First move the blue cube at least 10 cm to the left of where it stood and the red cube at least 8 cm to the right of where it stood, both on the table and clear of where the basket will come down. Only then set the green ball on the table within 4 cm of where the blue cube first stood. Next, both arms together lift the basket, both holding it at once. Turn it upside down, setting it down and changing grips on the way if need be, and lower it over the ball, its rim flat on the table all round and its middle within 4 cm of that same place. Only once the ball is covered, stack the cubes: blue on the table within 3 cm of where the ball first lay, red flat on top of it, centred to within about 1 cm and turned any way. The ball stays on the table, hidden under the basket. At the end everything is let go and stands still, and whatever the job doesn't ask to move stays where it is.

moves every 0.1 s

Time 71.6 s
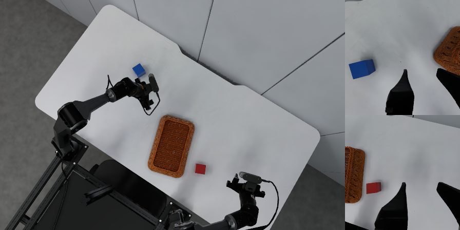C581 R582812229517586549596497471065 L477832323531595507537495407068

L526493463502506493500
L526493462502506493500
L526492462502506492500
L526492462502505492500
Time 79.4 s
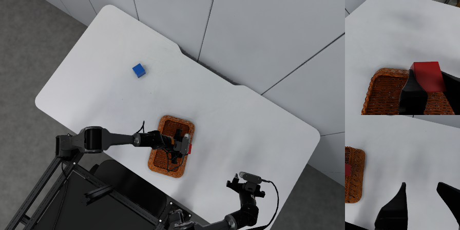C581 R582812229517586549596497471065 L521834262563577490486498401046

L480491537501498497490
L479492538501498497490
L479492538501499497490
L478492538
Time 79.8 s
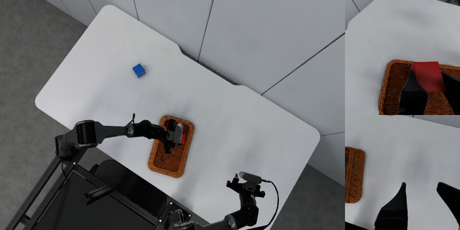C581 R582812229517586549596497471065 L514833274564576491488499401046

L477493537501499498490
L476494535
L475495533500499500490
L475495532
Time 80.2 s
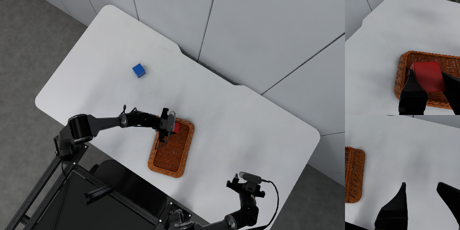C581 R582812229517586549596497471065 L507832286565575493489500401046

L475495532
L474495533500500499490
L474495532
L475495532
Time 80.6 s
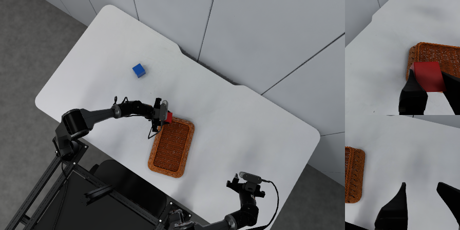C581 R582812229517586549596497471065 L499831298565576495491501400046

L475495531499500499490
L475495531
L474495531499500500490
L475495530
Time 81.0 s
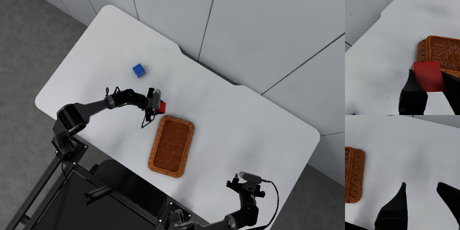C581 R582812229517586549596497471065 L491831310566575495493500400046

L475495530500500500490
L475495531
L475494532
L476494532
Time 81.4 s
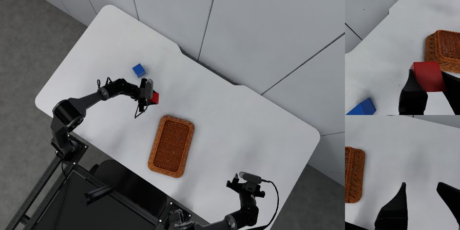C581 R582812229517586549596497471065 L483830322566575497495500400046

L476495532500501500490
L475498531
L475500531
L475500530
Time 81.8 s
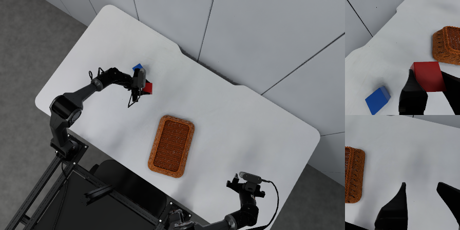C581 R582812229517586549596497471065 L475829334566575498496500400046

L475499530500501501490
L476499528
L478499527
L479500524
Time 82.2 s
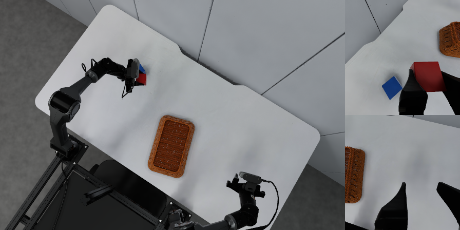C581 R582812229517586549596497471065 L467828346566575499497501400046

L480500522
L482500520
L483500519499501500490
L485501517
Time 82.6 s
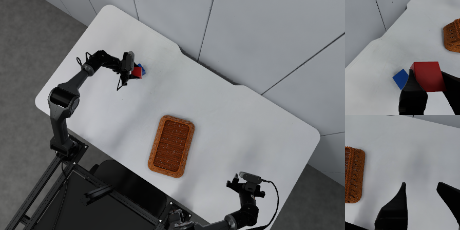C581 R582812229517586549596497471065 L461828354566575499498500400046

L487503516
L491507514
L494509511
L496507506
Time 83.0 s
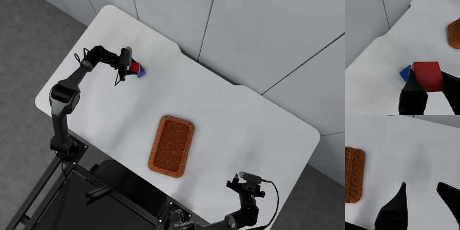C581 R582812229517586549596497471065 L459831360566575499498500400046

L498507503
L499506502
L499507502
L499505501
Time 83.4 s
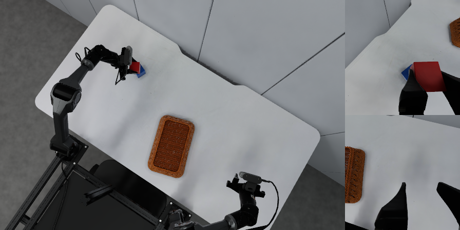C581 R582812229517586549596497471065 L459833361566575499498500400046

L500505501
L500506501
L501507502
L500505501
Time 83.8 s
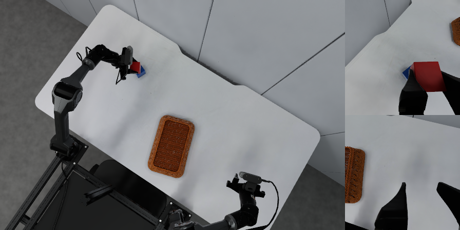C581 R582812229517586549596497471065 L459835362566575498497500400046

hold
hold
hold
L500499498
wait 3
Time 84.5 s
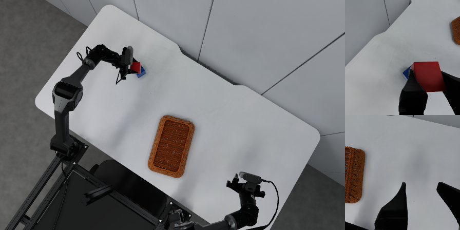C581 R582812229517586549596497471065 L459836362566575498497500400046

hold
hold
hold
L503506504
L507513508501499500490
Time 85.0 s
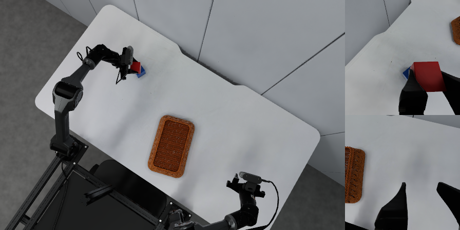C581 R582812229517586549596497471065 L459836363566575497496499400046

L508516509
L507517508
L506510506
L506504504
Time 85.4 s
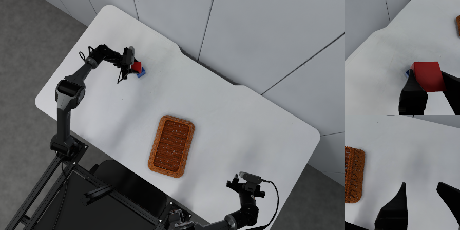C581 R582812229517586549596497471065 L460841364565576497497499400046

L505501503501499500522
L505500503501499500522
L505500502501499500518
L504502501
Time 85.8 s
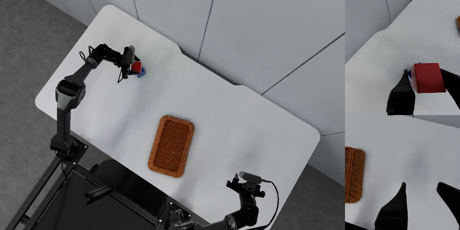C581 R582812229517586549596497471066 L460841365566575498497500400066

L503502500
L502502501
hold
L492492500
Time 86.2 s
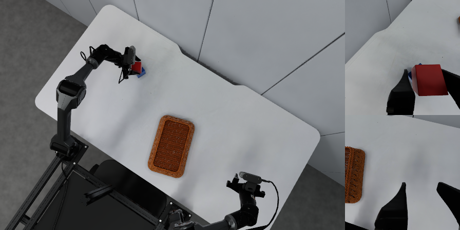C581 R582812229517586549596497471066 L461841365565576498497501400066

L484482500
L475473498
L468466496
L464468490
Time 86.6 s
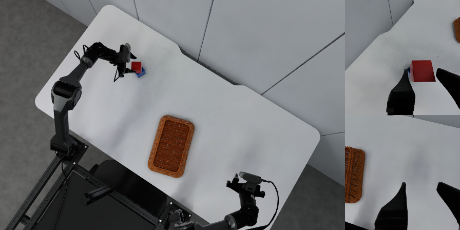C581 R582812229517586549596497471066 L455833365566575500498501400066

L464471486
L469477484
L473481484
L482488488500503501500
